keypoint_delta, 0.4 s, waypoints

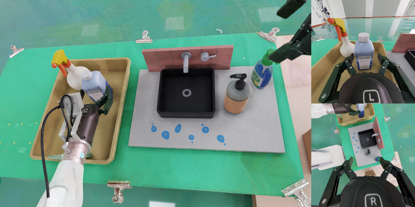R 155 322 277, -41 90 16, 35 -1 94, 95. L -327 602 387, -4 30 95, 100 1 4, 87. Camera 700, -17 88 45, 98 19 0

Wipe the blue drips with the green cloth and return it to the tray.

R500500500498500496501500504 L484463449535568448540516514
